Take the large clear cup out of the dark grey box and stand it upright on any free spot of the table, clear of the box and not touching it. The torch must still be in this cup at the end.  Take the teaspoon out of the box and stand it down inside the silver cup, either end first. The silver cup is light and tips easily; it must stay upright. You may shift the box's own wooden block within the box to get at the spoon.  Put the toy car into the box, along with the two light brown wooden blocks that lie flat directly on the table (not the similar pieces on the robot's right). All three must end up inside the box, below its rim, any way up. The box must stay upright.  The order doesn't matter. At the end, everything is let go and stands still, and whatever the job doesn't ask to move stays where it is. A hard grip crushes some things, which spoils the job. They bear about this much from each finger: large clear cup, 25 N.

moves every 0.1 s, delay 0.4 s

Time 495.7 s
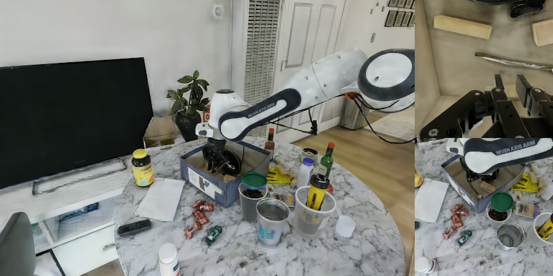C527 R501637436487599506578514439023e603532368

R496513507512440493500
R497511506510452494500
R497509505508461495500
R497506504504475498500
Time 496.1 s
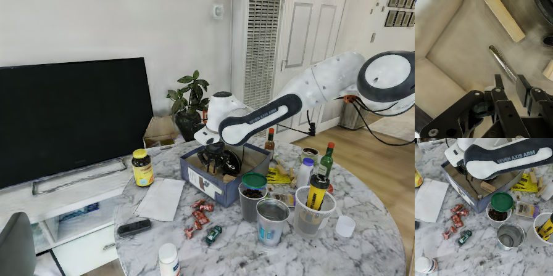C527 R500638437489599513599511504023e602533368

R497503503502485499500
R497502503501492501500
R498501504500496501500
R498501503500497501500
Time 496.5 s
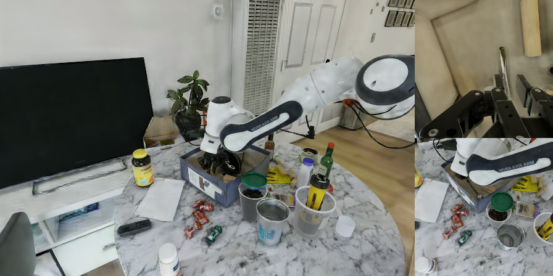C527 R500641438489598517589502545023e602535368

R498502503
R499502503
R499502502
R499501502
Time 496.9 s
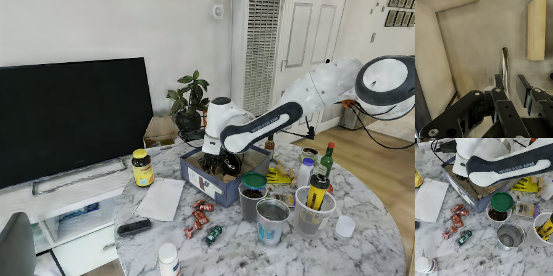C527 R500641438489598517587501550023e602535369

hold
hold
hold
hold
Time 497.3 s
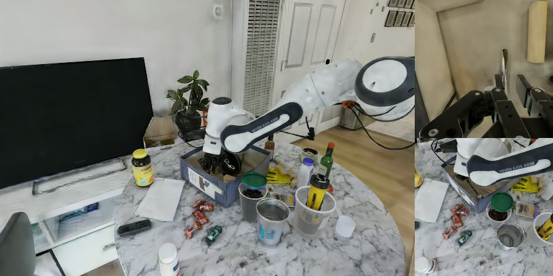C527 R500642439488598517586502551023e603536369

hold
hold
R499508501
R498516502500501499500
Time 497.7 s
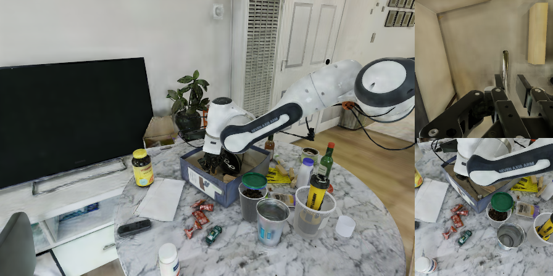C527 R500642439488598517586502551023e602538369

R498523504
R497528505501502498500
R498527505
R498523505
R499514504
R500506504
R502503503
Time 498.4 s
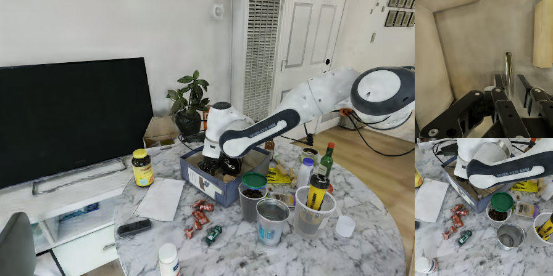C527 R499648439488598517586502550023e601543368

R503503501
R504503500
R504503499
R503503499499500498478
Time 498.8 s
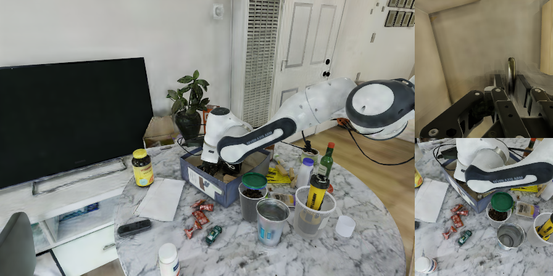C527 R498651440487598518587502550023e599548366

R503503499499500499478
R502503498499500500481
R501503498499500500490
R501503498499500500491
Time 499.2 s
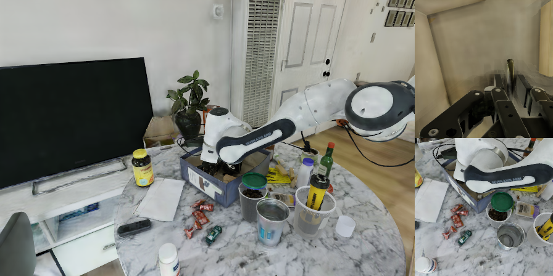C527 R498651441489598519587500550019e599549365

R501503498500500500491
R501503498500500500491
R501503498
R501503498
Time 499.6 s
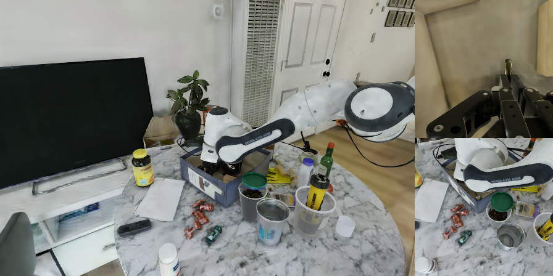C527 R499651441490598518587500550009e598549365

R501502498
R501502498
R501502498
R501502498
R501502498
R501502498
R501490498
R501478499
R501458499
R500438499
R501417500
R503405498
R508401491502502500491
R512403485503502500491
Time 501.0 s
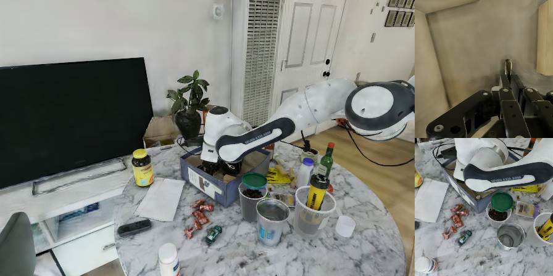C527 R498646441489598518586500550009e599543366

R519409475507503501491
R526414468510504501491
R534421458515505503491
R541427452520505504491
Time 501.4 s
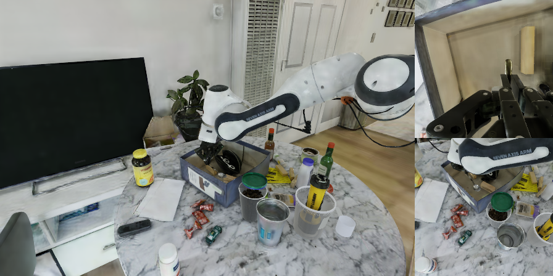C527 R496625443487597520587501550009e602529367

R551437443525506505491
R559445436527507507491
R563456432528507508491
R554466443521506507491
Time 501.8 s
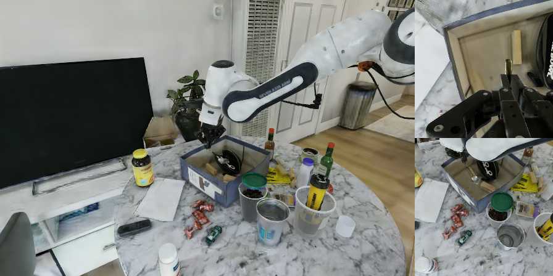C527 R498604436484594531589500546009e608507363

R552469443520505508491
R538473458515503507491
R538474452519503510491
R541475444522504512491
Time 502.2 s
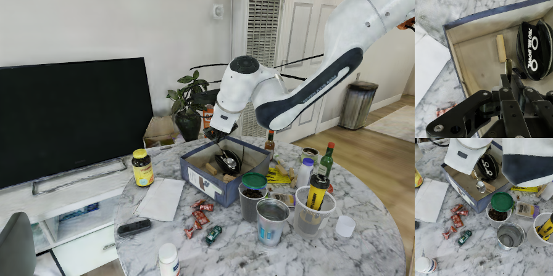C527 R509594422482582555592494540009e614486350

R547475435527505514491
R550474428530505515491
R551470426532503516491
R550468427533502517491
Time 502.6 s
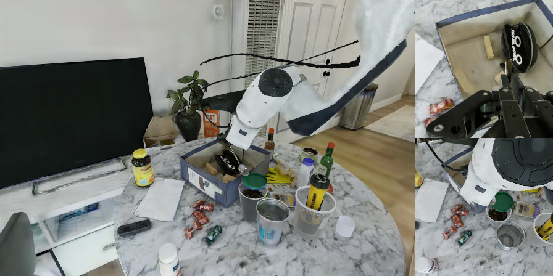C527 R518591411480570569594494534009e618475337

R547471433531500517491
R543474439529499516491
R530486456521497513491
R519498471514496511491
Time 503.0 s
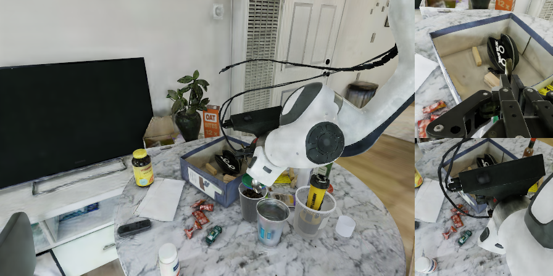C527 R533588389479541589597496525009e619469324

R508501486508497508491
R501500494504497506491
R496497497502496505491
R493493497502496504491
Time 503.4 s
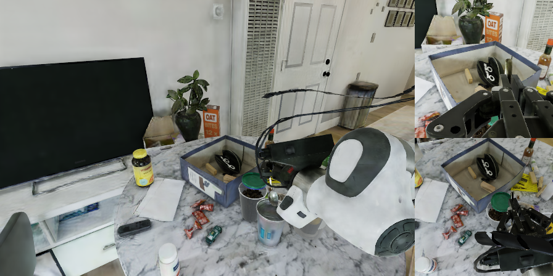C527 R542586376477520595597499524009e618469318

R493491497502496504491
R493491497502496504491
R495493496501497503491
R498495497500498502491
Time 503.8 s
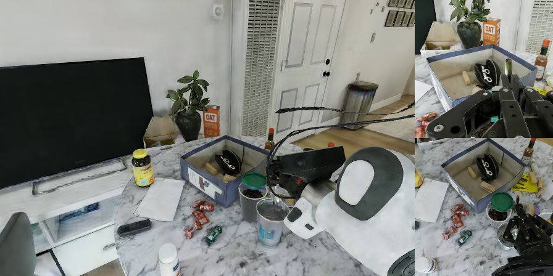C527 R544589375477518596597500523009e615470318

R500496498
R502497500
R503497501
R503497500
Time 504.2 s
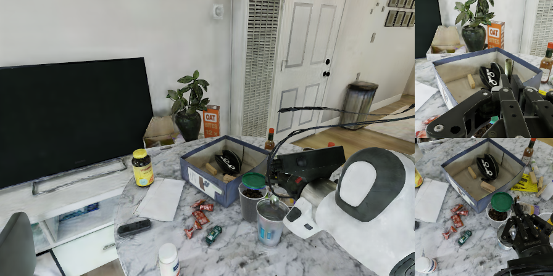C527 R542587375474516595597503526009e615470318

R502498500
hold
hold
hold
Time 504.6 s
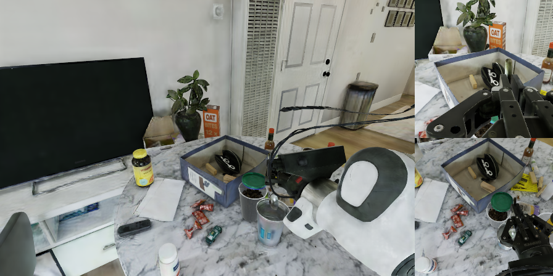C527 R542586375474516595597503526009e616470318

R499502499
R499502499
R499502499
R499502500
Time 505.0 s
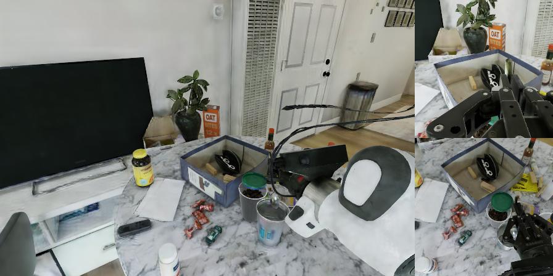C527 R543586375474516595596503526009e616469318

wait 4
R499511502
R499522503
R499533504
R498542506
R497546505
R495547504
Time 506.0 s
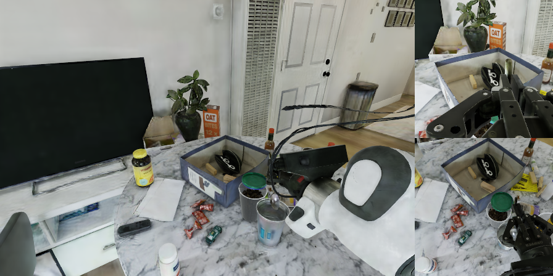C527 R543587374473516595596503526009e615470319

R495547501
R495545499503500501491
R495542497503500501491
R496540497503500501491
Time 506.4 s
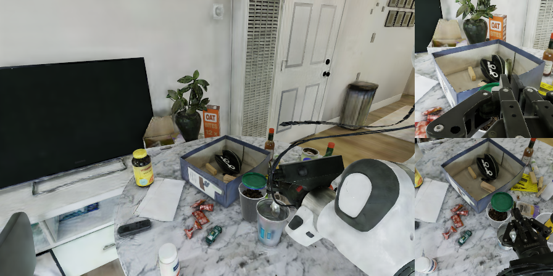C527 R544597375473518595596503527009e609475323

R496533498503500501491
R495527499503500501491
R496522500504500501491
R496519501504500501491
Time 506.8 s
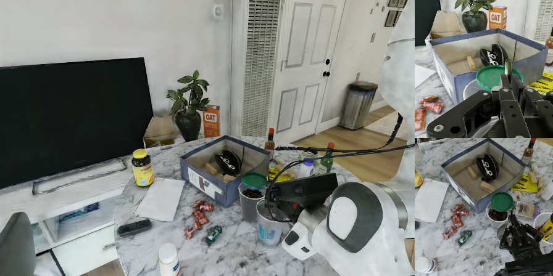C527 R544609375474519595596503526009e601483327

R496514501504500501491
R497510500503500501491
R497507500503500501491
R498504500503499501491
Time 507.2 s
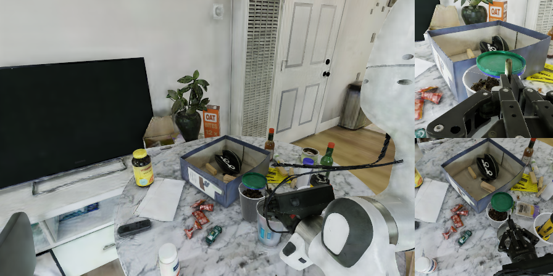C527 R543615375474519595596503526009e596488329

R498503500503499501491
R498503500503499501491
R499503500503500501491
R499503499
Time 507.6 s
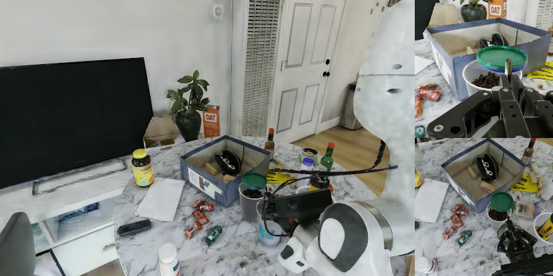C527 R543617375474519595597503526009e594491329

R499502500
hold
hold
hold
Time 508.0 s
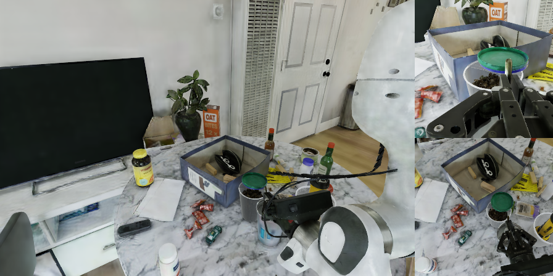C527 R543617375473516595596503526009e593492329

hold
hold
hold
hold
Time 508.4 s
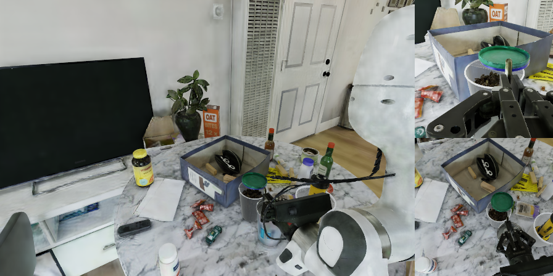C527 R542618375474515595596503526009e592493329

hold
hold
R501499500500500500514
R501499500500500500513
R501499500500500500513
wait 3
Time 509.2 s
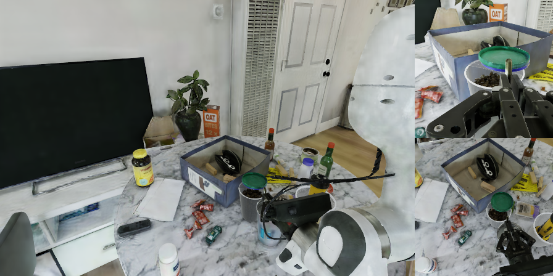C527 R542618375474515595596503526018e592493329

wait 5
R503489493
R504478486
R496468476494501501500
R487462468489501502500
R466472466478502505530
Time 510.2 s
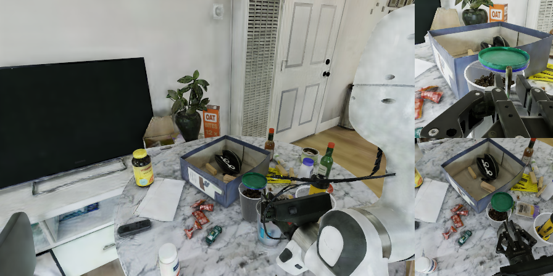C527 R542618375473515595596503526022e593492328

R449483469469504506530
R440495475463507507527
R435503481460509508518
R438512486460511507509
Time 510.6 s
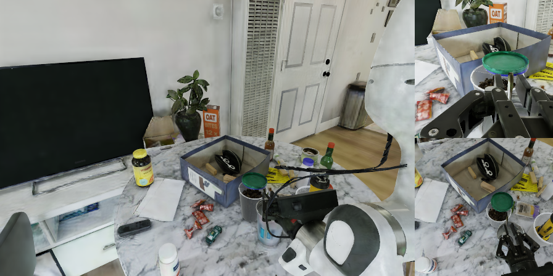C527 R538610365474526593596511524029e599484325

R442520489459512506500
R449528493459513505500
R452534497459514504500
R458541502459516503500
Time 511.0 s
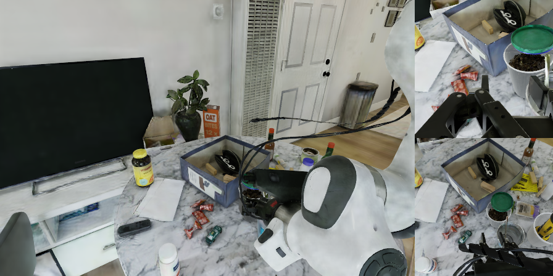C527 R523608360478553582596525510052e606478326

R461546506459517502500
R464548508459518500500
R464549509459518499500
R465556510460519498500
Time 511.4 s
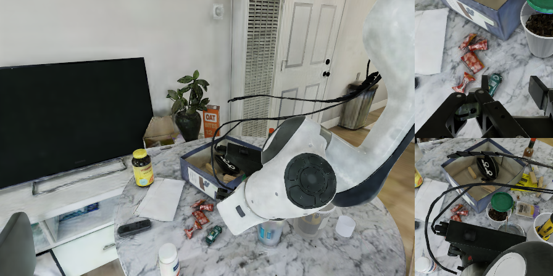C527 R513612359485580559594529484052e608480334

R465562511461519498500
R472570510470514498500
R480574509478509498500
R486566504487505499500
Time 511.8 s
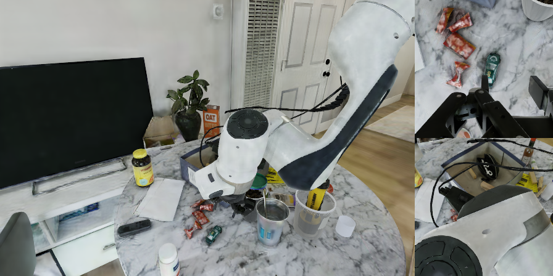C527 R508623363496596527588516455052e605491347

R489554500492502499500
R489540499496500500500
R488531501
R488521502
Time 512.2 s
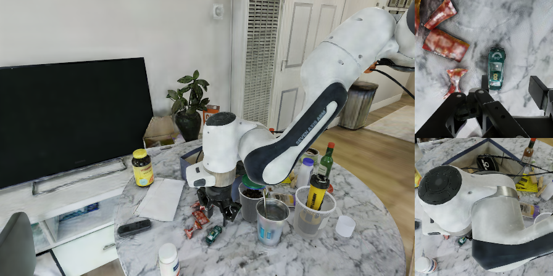C527 R504640367500600503581502442052e603506358

R488515503
R489512504
R490510504
R492510504
